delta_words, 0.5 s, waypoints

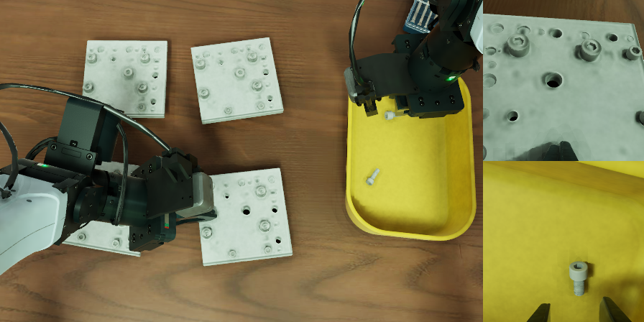R 225 644 289, -5 100 -3, -12 2 99, 23. L -34 664 138, 80 60 -2, 6 -11 -99, 0. Camera 712, 2 95 30, 100 -2 0

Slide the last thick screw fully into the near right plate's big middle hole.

R down 53 away 5 tipnear 1 ccw 6 tipright 2 open 1 L left 6 down 13 tipnear 1 ccw 1 tipleft 3
